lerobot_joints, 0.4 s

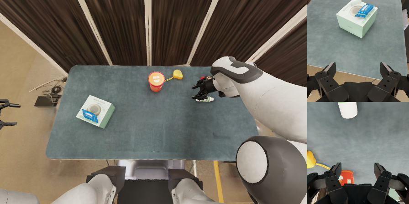R joints -16 23 2 -116 39 124 14, 573 -287 127, 3 55 -84, -99 14 6, 64. L joints 39 29 26 -95 -35 85 106, 358 665 217, 15 -63 -76, -97 -23 0, 85. Camera 228 -37 833, 35 1 -94, 4 -100 1
{"right_j1.pos": -16.3, "right_j2.pos": 22.5, "right_j3.pos": 2.5, "right_j4.pos": -115.8, "right_j5.pos": 39.1, "right_j6.pos": 124.1, "right_j7.pos": 13.7, "right_grip.pos": 75, "left_j1.pos": 39.2, "left_j2.pos": 28.6, "left_j3.pos": 26.5, "left_j4.pos": -94.5, "left_j5.pos": -35.2, "left_j6.pos": 84.9, "left_j7.pos": 106.2, "left_grip.pos": 100}

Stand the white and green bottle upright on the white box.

{"right_j1.pos": -29.6, "right_j2.pos": 41.8, "right_j3.pos": 1.0, "right_j4.pos": -93.8, "right_j5.pos": 38.7, "right_j6.pos": 105.9, "right_j7.pos": -5.2, "right_grip.pos": 75, "left_j1.pos": 39.2, "left_j2.pos": 28.6, "left_j3.pos": 26.5, "left_j4.pos": -94.5, "left_j5.pos": -35.2, "left_j6.pos": 84.9, "left_j7.pos": 106.2, "left_grip.pos": 100}
